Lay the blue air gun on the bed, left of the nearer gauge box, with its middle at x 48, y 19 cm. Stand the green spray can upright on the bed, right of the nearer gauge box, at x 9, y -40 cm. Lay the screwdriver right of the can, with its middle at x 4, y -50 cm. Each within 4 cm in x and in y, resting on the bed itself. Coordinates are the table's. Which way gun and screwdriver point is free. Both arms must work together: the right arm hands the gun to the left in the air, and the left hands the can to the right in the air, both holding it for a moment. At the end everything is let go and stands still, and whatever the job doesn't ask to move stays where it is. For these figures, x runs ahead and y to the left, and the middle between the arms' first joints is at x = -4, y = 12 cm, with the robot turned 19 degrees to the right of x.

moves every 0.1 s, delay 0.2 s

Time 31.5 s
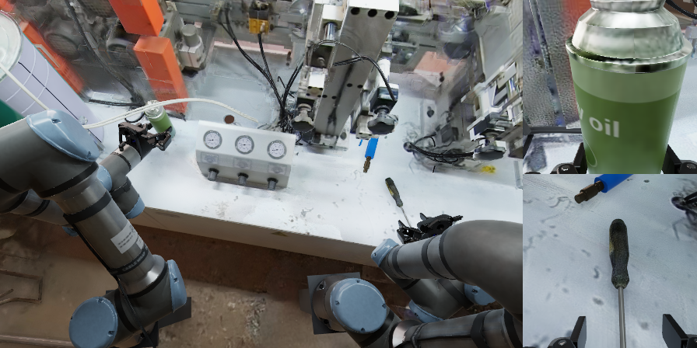C569 R617740305493573568594482529069 L413734386535543583592500461064

R500493494500500499518 L492494478498493510490
R500494494 L494495481498494509490
R500496496 L494495480498494510490
R500497497 L494494479497494510490
R500498498 L494494478497494511490
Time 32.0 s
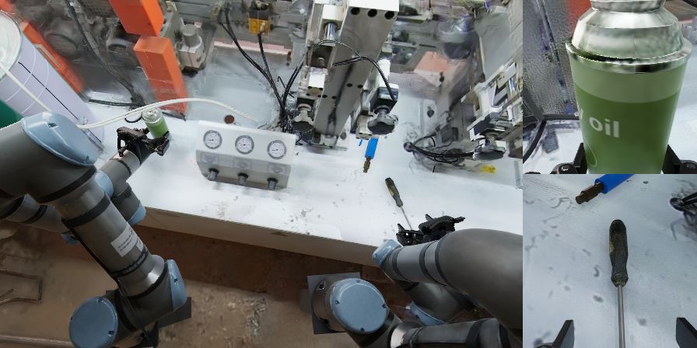C569 R617738303494574567594482529087 L410733380526547584594508467064

L493494477497493511490
L494495480498494509490
L495495481498494509490
L495495481498495509490
L495495482498495509490
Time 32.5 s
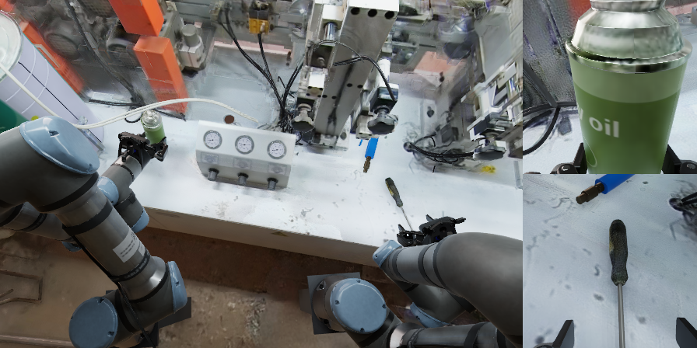C569 R617738303494573568594482529087 L408732374516552584595516472064

L495495482498495509490
L495495484498495508490
L496495485498496507490
L496495487499496506490
L497496488499497505490
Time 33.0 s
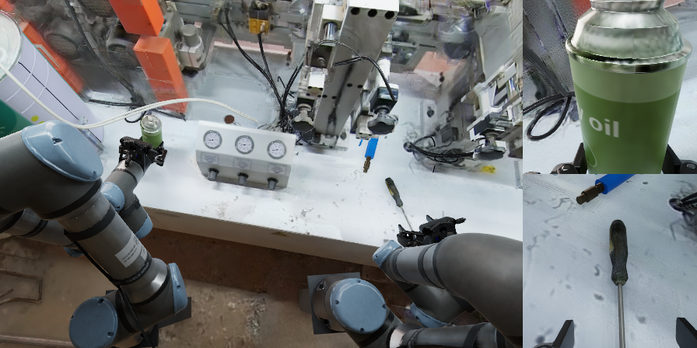C569 R617737303494573568594482529087 L407731369507554584594524477064

L497496489499497505490
L497497490499497505490
L498497491499497505490
L498497492499498504490
L498497492499498504490
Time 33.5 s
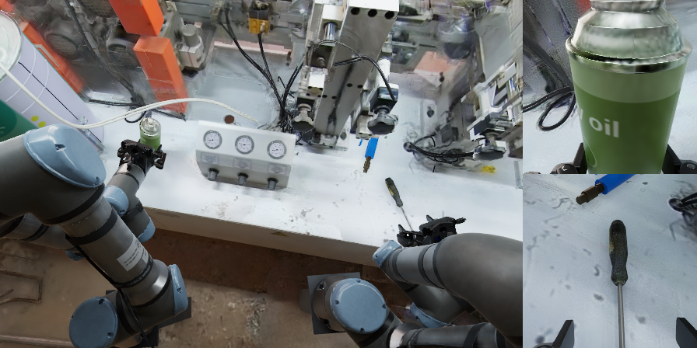C569 R617737303494573568594482529087 L406730366501556583594529480064

L498497493499498503490
L498497493500498503490
L499497494500498503490
L499497495
L499497495
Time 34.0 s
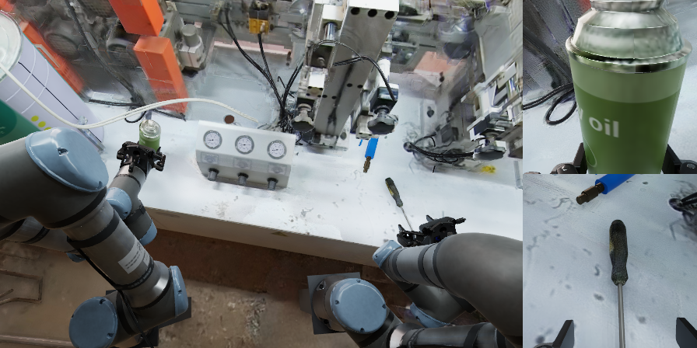C569 R617738303494573568594482529087 L405730364497556583593532481064

L499498495500499502490
L499498495
L499498496499499502490
L499498496499499503490
L499498496
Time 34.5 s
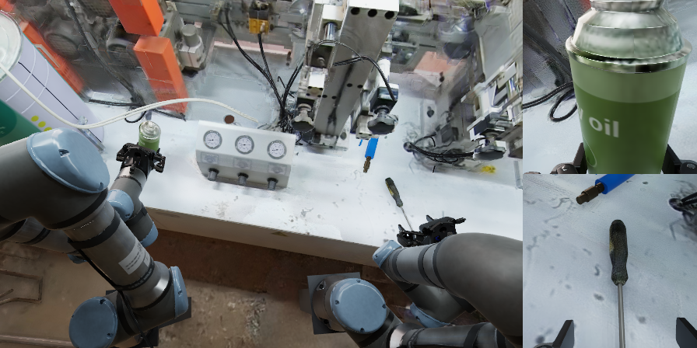C569 R617738303494573568594482529087 L405729363495556582593534483064

L499498495
L499498495500499502490
L499498495500499502490
L499498496
L499498498
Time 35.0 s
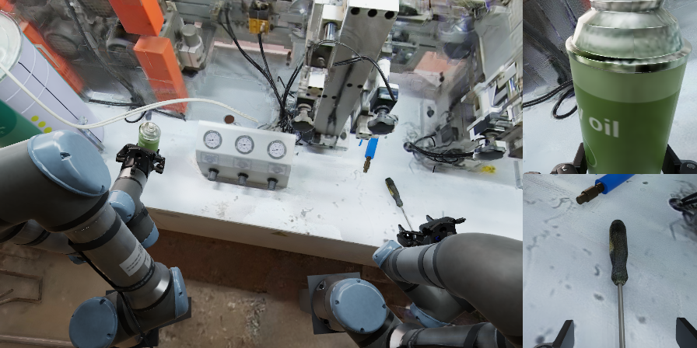C569 R617738303494573568594482529087 L404729362493557582592535483064

L500498498
L500498499
hold
hold
hold
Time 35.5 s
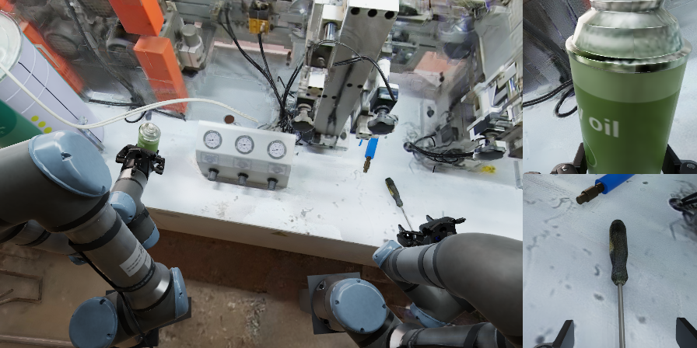C569 R617738303494573568594482529087 L404729361492557582592536484064

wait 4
R500500501
R500500502500499501500
R499500505499497501500
R499499507499495501500
R498498510498492501500
R497495513497490501500
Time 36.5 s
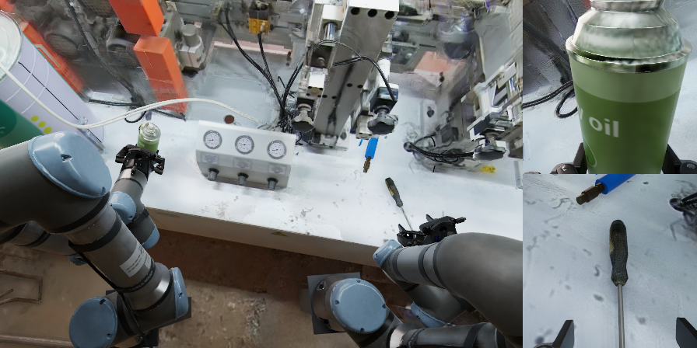C569 R617738304492574567594482530087 L404728361492557582592537484064

R496493515497488502500
R495490516496486502500
R493486517496485502500
R491481517496483503500
R488476517496482503500
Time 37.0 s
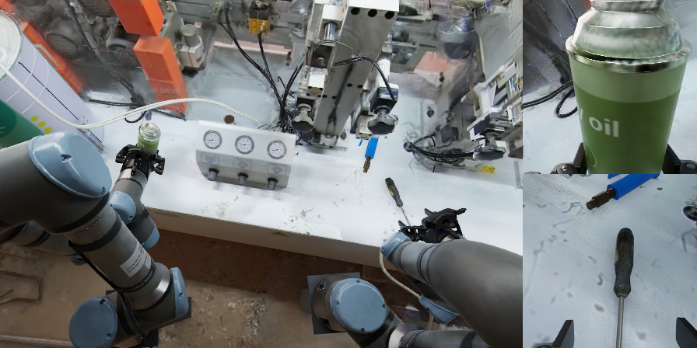C569 R616736308482576563589486543087 L404729361492557582592537484064

R485470515497481504500
R482465514497481504500
R479460511497480504500
R477455508498480505500
R474451505498480505500
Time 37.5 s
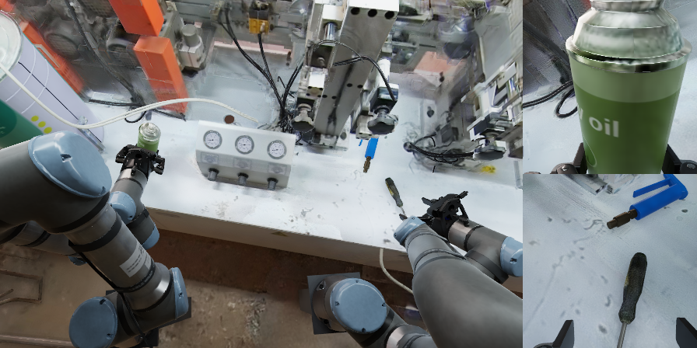C569 R613728313469577556581490558087 L404729361492557582592537484064

R472447502498481505500
R469444498499481506500
R468443495499482506500
R467443491500483506500
R467444489500484505500
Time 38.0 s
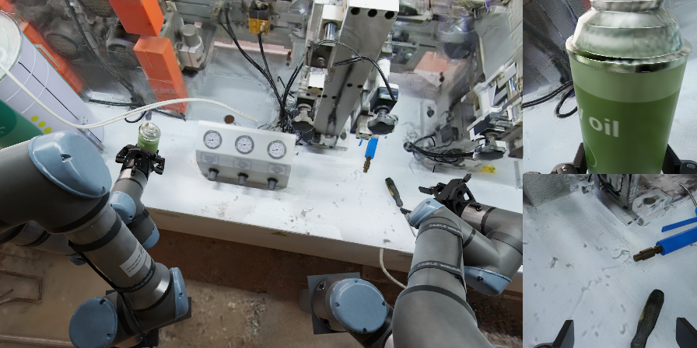C569 R605713314455576547568496573087 L404729361492557582592537484064

R467447487500485505500
R469451486500487505500
R472456486500488504500
R475462487500490504500
R480469488501492503500
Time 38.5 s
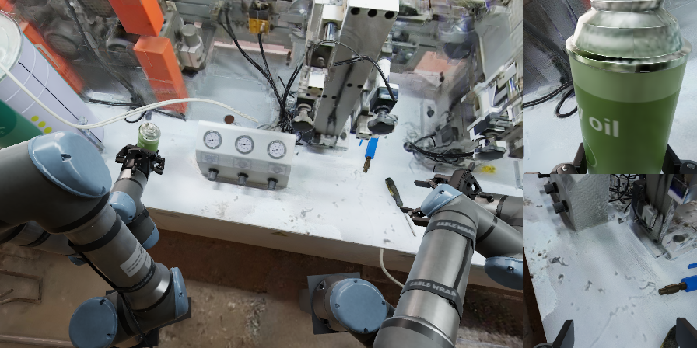C569 R594696310443573538555499584087 L404729361492557582592537484064

R485477491501495502500
R490485494501497502500
R494491497
R497495499
R499498500
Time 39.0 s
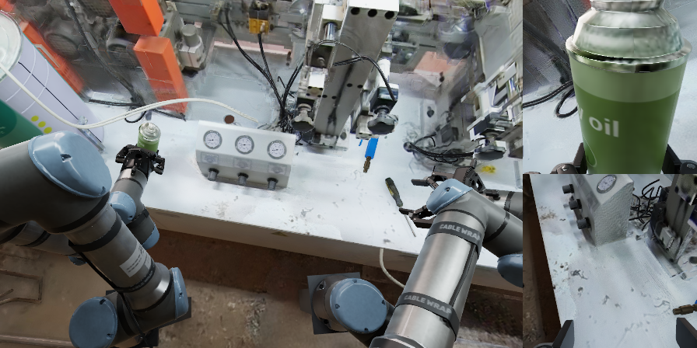C569 R590690308439571535550500586087 L404729361492557582592537484064

R499499500
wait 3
L504496500
L517485498502501502490
L536468493505502504490
L559447486509504506490
